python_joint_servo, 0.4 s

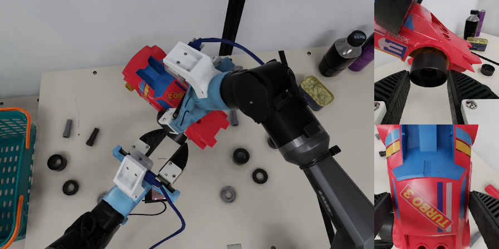R joints 23 100 -99 17 61 -29, 408 -52 228, 39 44 -81, 73 -68 -1, 95. L joints -46 90 -35 0 -39 0, 329 -25 166, 71 -67 -21, -68 -73 1, 44. Camera 169 -44 723, 33 -3 -94, -11 -99 -1
right.servo_j([0.393, 1.739, -1.729, 0.291, 1.062, -0.499])
right.gripper.move(0.095)
left.servo_j([-0.799, 1.568, -0.604, -0.005, -0.685, -0.006])
left.gripper.move(0.044)

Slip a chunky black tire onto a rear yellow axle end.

right.gripper.move(0.054)
left.servo_j([-0.796, 1.537, -0.648, 0.000, -0.567, -0.009])
left.gripper.move(0.030)
